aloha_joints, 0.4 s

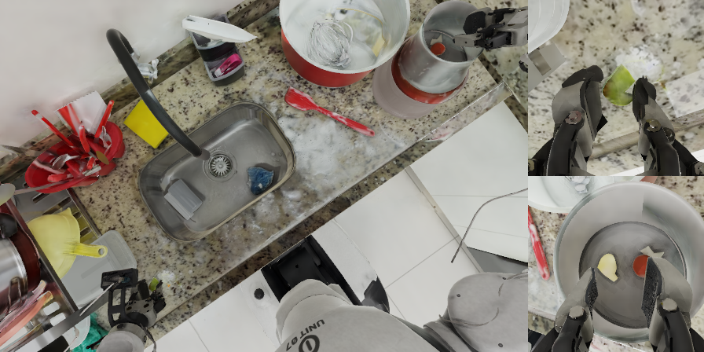R joints -40 11 49 -71 22 -39 62, 394 -612 385, 59 29 -75, 26 -95 -17, 40. L joints 25 2 -13 -134 7 17 -53, 312 303 229, 31 -14 -94, -42 -91 -1, 24. Camera 355 -72 937, 5 -3 -100, -56 -83 0
[0.432, 0.030, -0.228, -2.336, 0.124, 0.304, -0.928, 0.20, -0.694, 0.198, 0.847, -1.241, 0.378, -0.685, 1.090, 0.34]

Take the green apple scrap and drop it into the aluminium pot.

[0.422, 0.072, -0.235, -2.333, 0.105, 0.137, -0.892, 0.18, -0.686, 0.257, 0.861, -1.393, 0.487, -0.563, 1.137, 0.30]
